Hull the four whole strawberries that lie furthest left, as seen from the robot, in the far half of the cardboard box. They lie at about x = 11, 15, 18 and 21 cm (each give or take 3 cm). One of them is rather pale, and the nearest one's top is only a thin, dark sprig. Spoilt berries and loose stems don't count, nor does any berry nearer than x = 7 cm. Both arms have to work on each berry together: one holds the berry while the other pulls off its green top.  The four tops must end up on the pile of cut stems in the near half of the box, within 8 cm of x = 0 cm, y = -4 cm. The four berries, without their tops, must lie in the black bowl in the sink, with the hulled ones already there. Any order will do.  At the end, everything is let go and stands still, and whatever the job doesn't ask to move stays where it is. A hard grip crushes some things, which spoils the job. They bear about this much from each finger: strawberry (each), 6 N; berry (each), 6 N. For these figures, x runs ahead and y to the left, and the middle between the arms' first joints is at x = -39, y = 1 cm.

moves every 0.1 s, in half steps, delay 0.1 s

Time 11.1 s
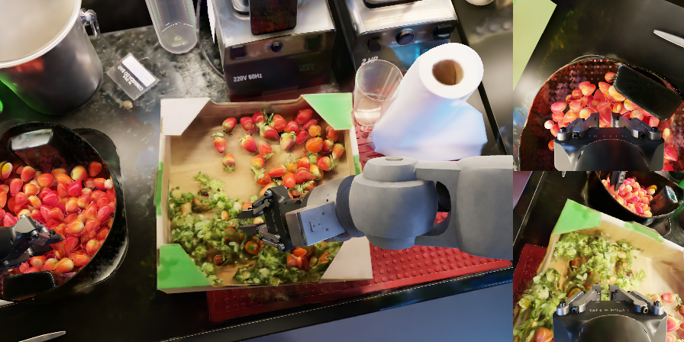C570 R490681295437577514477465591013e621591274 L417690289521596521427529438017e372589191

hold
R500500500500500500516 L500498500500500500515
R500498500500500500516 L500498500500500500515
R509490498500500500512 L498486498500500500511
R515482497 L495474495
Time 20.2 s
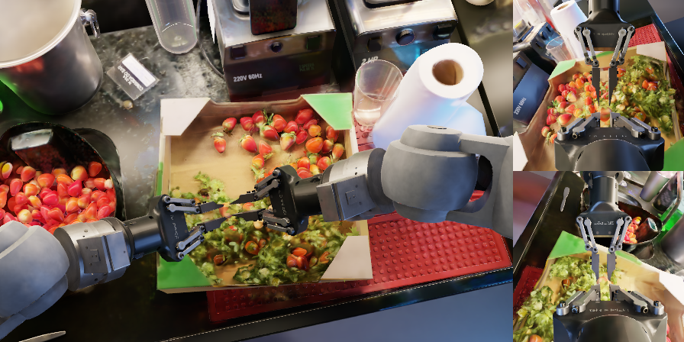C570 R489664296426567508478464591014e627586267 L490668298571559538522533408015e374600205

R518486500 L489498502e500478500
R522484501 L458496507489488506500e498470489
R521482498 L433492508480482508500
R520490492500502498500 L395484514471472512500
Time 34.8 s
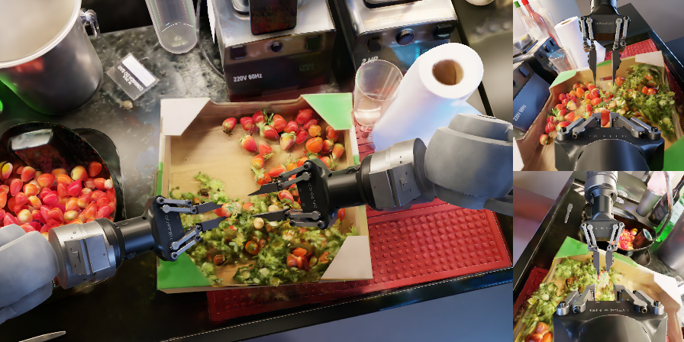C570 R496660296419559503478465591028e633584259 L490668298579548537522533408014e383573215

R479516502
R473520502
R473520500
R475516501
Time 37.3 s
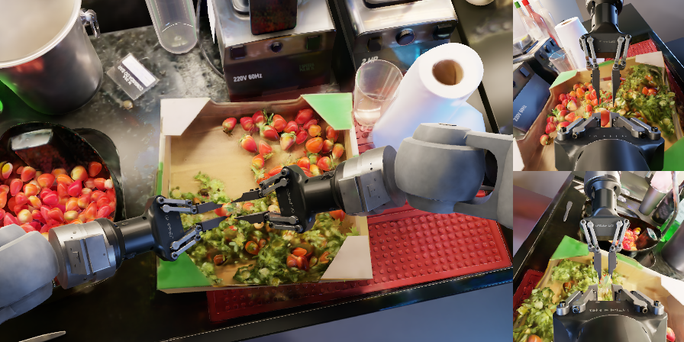C570 R490665296419559502477465591021e627583266 L490667298579548537522533408014e383573215

R501500504
R501500504
R499500504
hold
R498502502
R496502501
R496502499500500500489
R498502500500500500489
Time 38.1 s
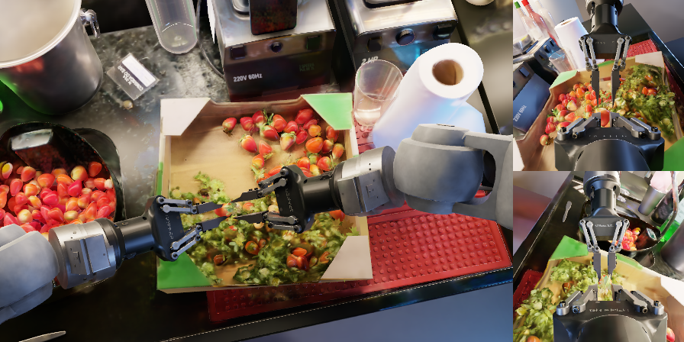C570 R489665296419559503478465591020e627583266 L490667298580548537522533408014e383573215

R498500500500500500492
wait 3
R502498498
R507496497
R513490497 L496498501502500502500
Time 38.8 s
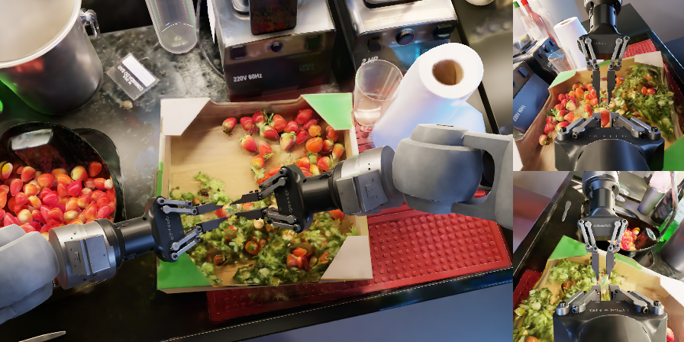C570 R489665296419559503478465591013e627583266 L490668298580548536522533408014e383573215

R519486498 L491496502503500505500
R522484501 L465492503507504516500
R523484505 L440492502511508527500
R519494498503502497500 L399484511516516540500
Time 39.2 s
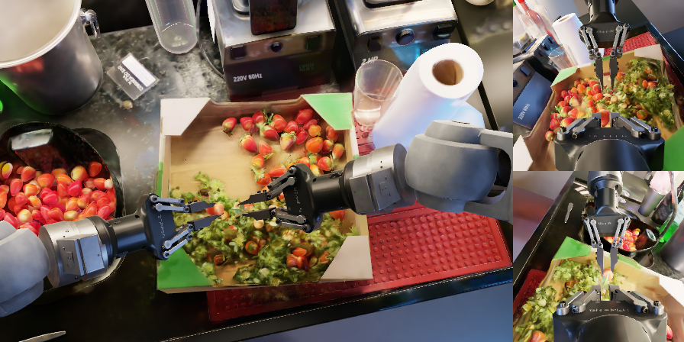C570 R492663296419559502477465591013e630583263 L485667299576553537517538409014e383570212

R516506491504504493500 L372482516520520551500
R504526482503506484500 L349482527522522558500e496472444
R494544480505508478500 L346488523522528562500e497480454
R476558477507508475500 L341498526518530561500
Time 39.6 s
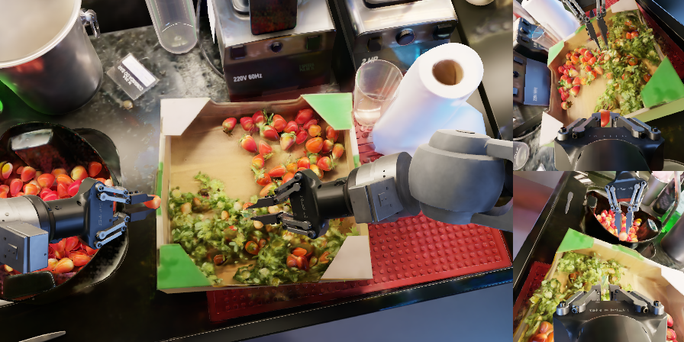C570 R495666294425565507478465591013e629582263 L459665301558574534484551416014e383563203

R468568479507508475500 L346506524514532560500
R464558484504504480500 L357538521508532557500
R466546495502502488500 L372558518507530553500e505504526
R476528505 L404580508502522537500e497524532
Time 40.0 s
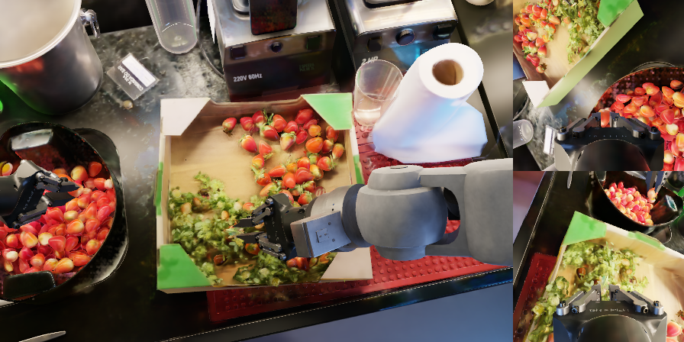C570 R489678291436576513478465591013e618580273 L428669306530590532444544430014e385559202

R487518505 L436588505499516524500
R492508507 L463578500497508514500
R496502507 L482564498
R498498508e491484502 L492540498
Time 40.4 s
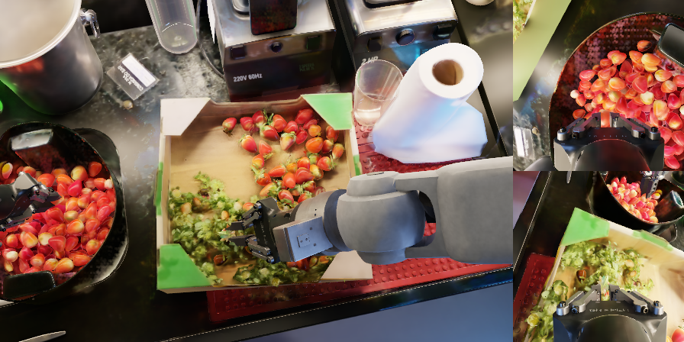C570 R486682291437576513477465591013e613580277 L416685307519593530431534436014e385563209

R501498506e489482502 L497522497
R503498507 L498508500
R503500507 L496506499e495508497
R501500504 L496504499e495508497
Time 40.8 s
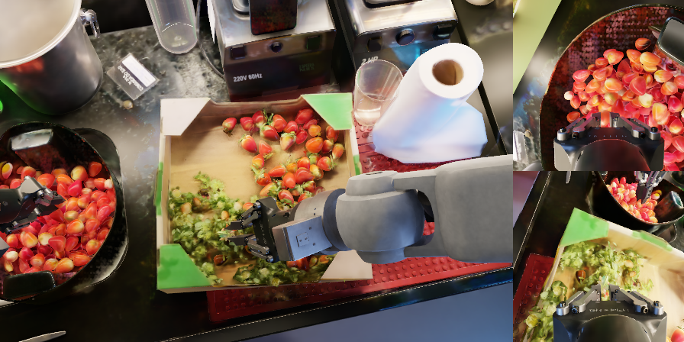C570 R486682291437576513477465591013e612579278 L416689307519594530431534436014e384565211

L497502497
L497502497
L497502497
L497502497
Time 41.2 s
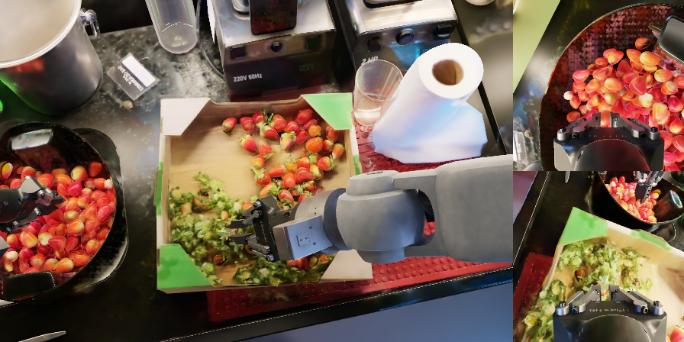C570 R486682292437576514478465591013e612579277 L416689307518594530431534436013e384565211

L497502497
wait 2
R500498500500500500516 L498500498500500500517
R500498500500500500516 L498500498500500500517
R508490500500500500512 L495490495500500500513
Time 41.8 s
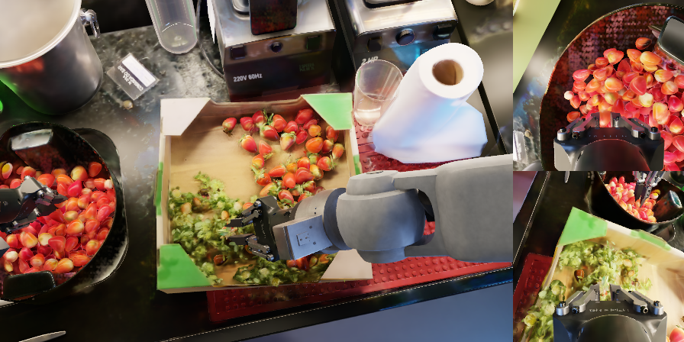C570 R486682292437576514478465591021e612578277 L416689307519593530431534436021e384565210

R515482497 L492480490500500502505
R534464495 L500450490500504502500
R548452494499498504500 L515426495502506502500
R563440503498498508500 L548404514505516505500
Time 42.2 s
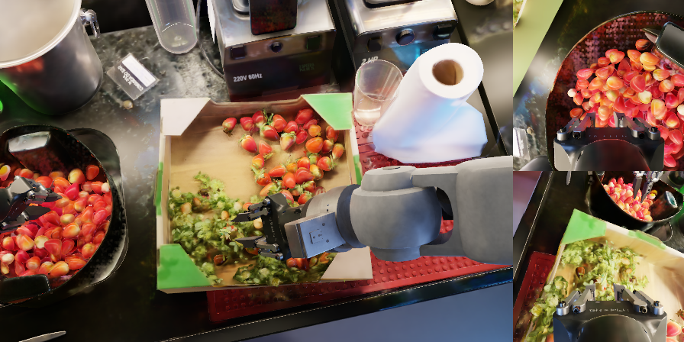C570 R491677291436576514477465591028e618577272 L415682305517594530430533436029e384563207

R574438509498498510500e591504407 L574396526504524509500
R581438521498498512500 L607406545507534516500
R588444527498496512500 L624424553508540520500e555458561
R588450539498498512500 L642456555506544520500e564472583
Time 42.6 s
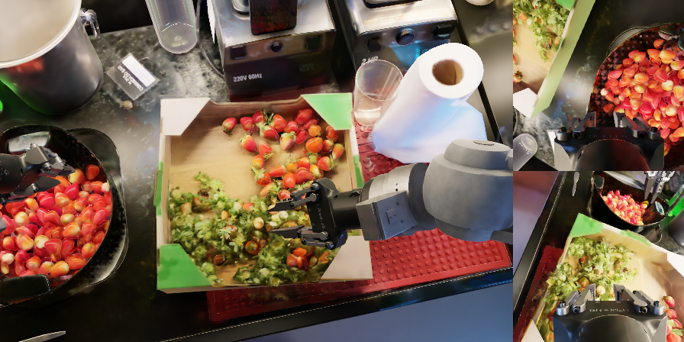C570 R506665293431572509476465591028e634579255 L429664311513594530417527451029e392553211

R583454544498500512500 L648476562506544520500
R566466536500502510500 L648500564504544519500
R551476531500502508500 L647512568504544519500
R528488514 L637536566502540519500
